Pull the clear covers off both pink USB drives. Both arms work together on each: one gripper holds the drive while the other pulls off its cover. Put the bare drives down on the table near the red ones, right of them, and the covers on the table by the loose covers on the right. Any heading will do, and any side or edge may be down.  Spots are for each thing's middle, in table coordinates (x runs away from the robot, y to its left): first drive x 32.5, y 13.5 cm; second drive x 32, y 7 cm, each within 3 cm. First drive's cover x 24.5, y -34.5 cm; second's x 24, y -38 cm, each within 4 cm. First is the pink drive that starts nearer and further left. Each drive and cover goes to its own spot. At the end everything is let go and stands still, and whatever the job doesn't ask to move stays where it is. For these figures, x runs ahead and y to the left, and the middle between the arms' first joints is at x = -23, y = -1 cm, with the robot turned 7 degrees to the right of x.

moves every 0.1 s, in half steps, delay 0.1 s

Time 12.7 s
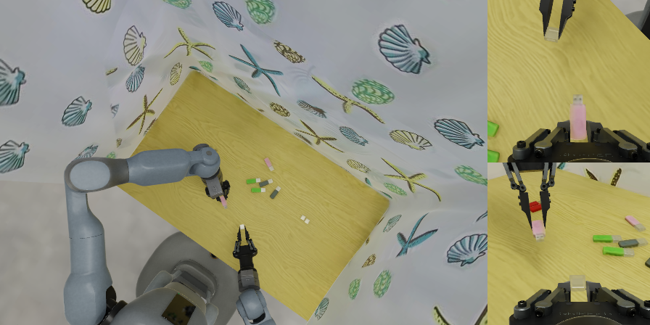C585 R494846220492557582600500509018e536791076 L473846247514590459406499467019e385733263

R550504491500514500490 L494506530500494500490
R564506490500520500490 L496506536
R576510490498522498490 L493508546500494500490
R548506493498514500490 L496506532
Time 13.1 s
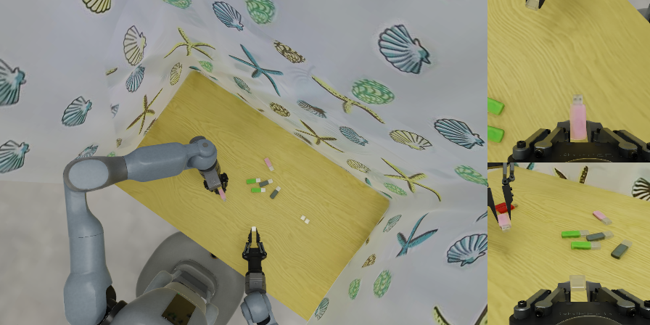C585 R504847218501557582600500499018e536788073 L472847252515590459407499464019e384735263

R552506495500514500490 L496506532500494500490
R566508492500518500490 L494508538500494500490
R578512492500520498490 L493510546502494500490
R552508495500514500490 L494508532
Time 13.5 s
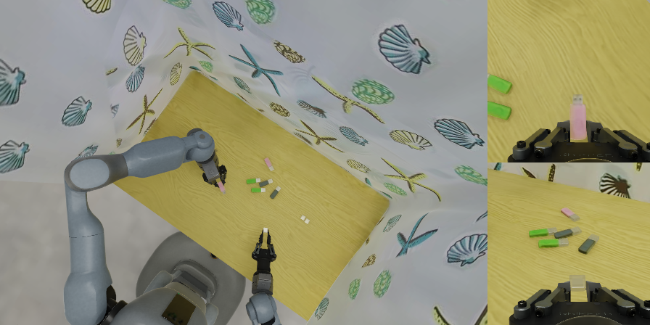C585 R516848217511557581599500487018e536787071 L471849260517590460408500460019e383736263

R552510493498514500490 L494508532500496500490e496518500
R566510494500520500490 L494512538500494500490e498524502
R578512494500522500490 L495514546500492500490
R550510495498514500490 L496508530
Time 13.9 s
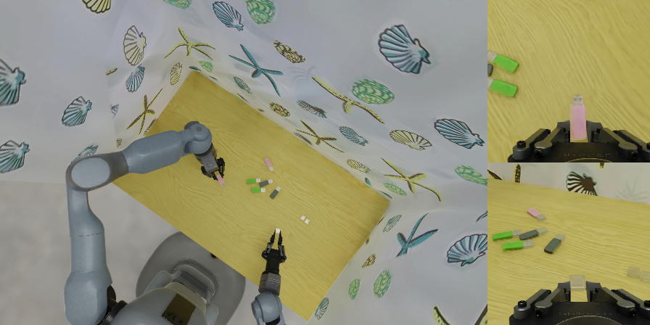C585 R528850216520557580597500475018e536786070 L469851267518590461410499457019e383739263

R550508497500514498490e486516497 L498510530500496500490
R562512496500518500490e482524499 L498512536500496500490
R576518494498522500490 L497516544500494500490
R552512495500516500490 L500510530
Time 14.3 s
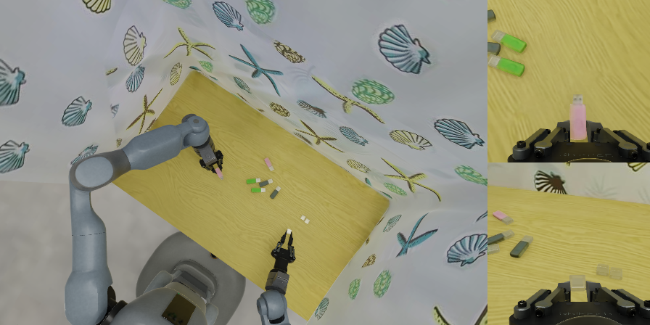C585 R540852215530557576593499464018e533789070 L468853274519590461411499454019e384742263

R550514497500514500490 L500514528500496500490
R562520496500518500490 L500520532500494500490
R570522498500520500490 L496522536500494500490
R550516499500516500490 L498516526
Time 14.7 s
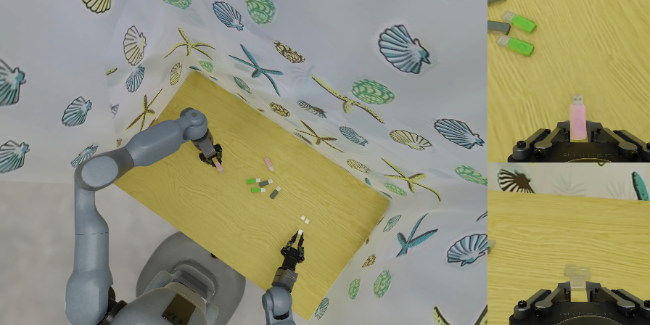C585 R551855215539557572588499453018e532793071 L467857281520590462413499451019e386744263

R540516498500516500490 L501516518502496500490
R532520498500516502490 L503516514
R528520500500514500490 L501516510500496500490
R524514501500510500490 L501514510
